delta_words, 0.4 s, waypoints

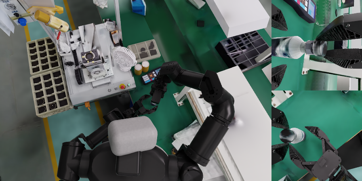R 143 1135 352, -3 99 -10, -95 0 31, 33. L 142 1232 346, 80 35 49, 52 0 -85, 77. Camera 1293, 1 95 33, 100 -1 0

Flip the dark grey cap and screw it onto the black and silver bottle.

R down 2 tipaway 0 close 12 L right 6 down 1 away 4 tipaway 0 close 40
